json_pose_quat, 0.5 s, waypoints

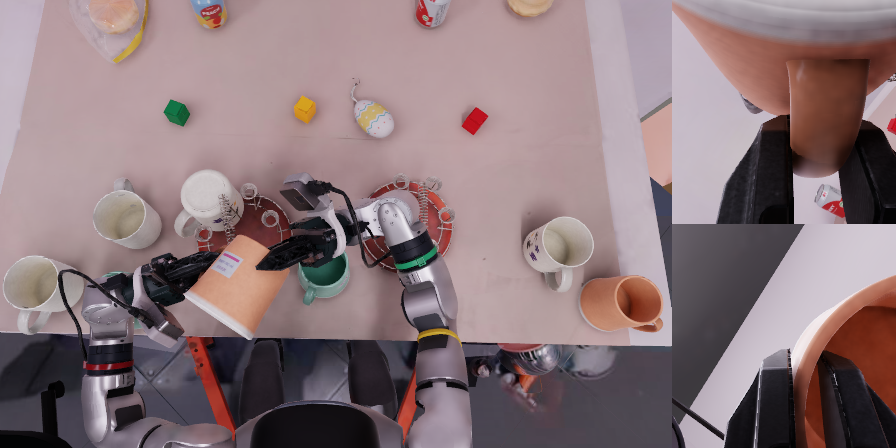R 232 69 307, -45 76 47, 20 60 -78, 10. L 247 137 248, 27 -93 24, -32 -32 -89, 16. Camera 137 -5 853, 26 -3 -97, -2 -100 2
{"right": {"position": [0.232, 0.069, 0.307], "rotation": [0.858, -0.447, -0.253, 0.017], "gripper": 0.010}, "left": {"position": [0.247, 0.137, 0.248], "rotation": [0.050, 0.206, -0.580, 0.787], "gripper": 0.016}}

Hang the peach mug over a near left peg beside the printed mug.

{"right": {"position": [0.232, 0.070, 0.308], "rotation": [0.857, -0.449, -0.251, 0.017], "gripper": 0.040}, "left": {"position": [0.246, 0.135, 0.248], "rotation": [0.053, 0.204, -0.581, 0.786], "gripper": 0.000}}
